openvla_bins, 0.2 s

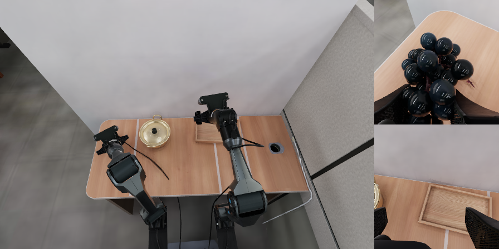R 98 -44 853, -11 -12 99, 98 -16 10, 94. L -396 98 1039, -39 -2 92, 81 -49 33, 43. Camera 981, 0 -55 -84

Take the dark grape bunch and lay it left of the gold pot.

128 128 128 128 128 128 243 127 132 133 127 128 127 0
